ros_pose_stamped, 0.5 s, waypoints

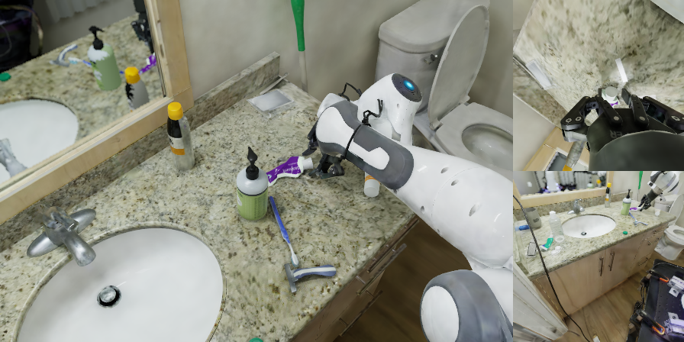R 736 422 22, 8 47 -88, -79 -51 -34, 50. Camera 8 336 879, 60 18 -78, 30 -95 1
pose: {position: {x: 0.7359, y: 0.4221, z: 0.0224}, orientation: {x: -0.866, y: 0.436, z: 0.073, w: 0.232}}
gripper: {position: 0.0500}

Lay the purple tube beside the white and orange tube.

pose: {position: {x: 0.7369, y: 0.4212, z: 0.0223}, orientation: {x: -0.867, y: 0.435, z: 0.072, w: 0.232}}
gripper: {position: 0.0096}
